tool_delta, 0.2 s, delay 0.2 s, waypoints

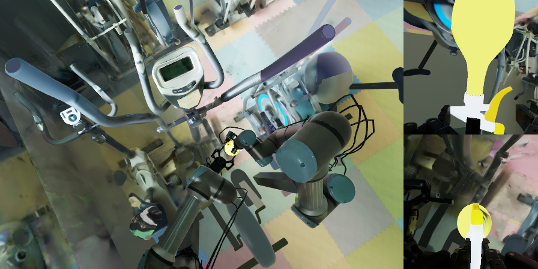R 213 1230 161, 0 100 0, 56 0 83, 16. L 178 1268 133, 65 0 76, -76 10 64, 88. Camera 2074, 0 98 19, 100 0 0

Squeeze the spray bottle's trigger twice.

R499501500500500512484 L505502502500500511499
